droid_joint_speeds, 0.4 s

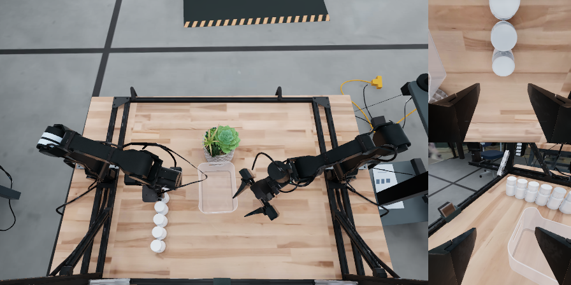R joints 13 86 39 20 -17 -7, -141 -67 151, -47 78 -42, 86 51 0, 67. L joints -14 88 68 -75 -7 75, -43 224 138, 18 0 -98, 1 100 0, 53. Camera -317 17 1045, 42 1 -91, 0 -100 -1

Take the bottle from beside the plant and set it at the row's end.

done
